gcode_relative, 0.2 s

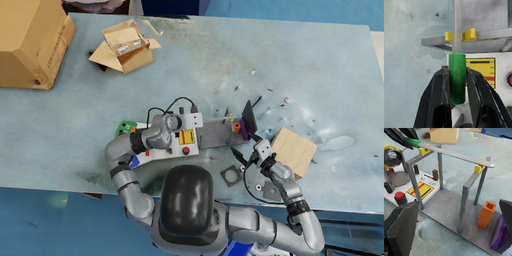R 268 -161 171, 68 68 -26, 71 -70 0, 79. L 334 32 165, 43 -42 -80, -90 -19 -39, 16. Camera -30 9 983, 38 1 -92, 8 -100 2

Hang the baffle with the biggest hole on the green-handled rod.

T1 G91 G1 X0.0 Y0.0 Z0.0 A0.0 B0.0 C0.0 S79.5
T2 G91 G1 X-0.2 Y0.0 Z0.9 A0.0 B0.0 C0.0 S0.0
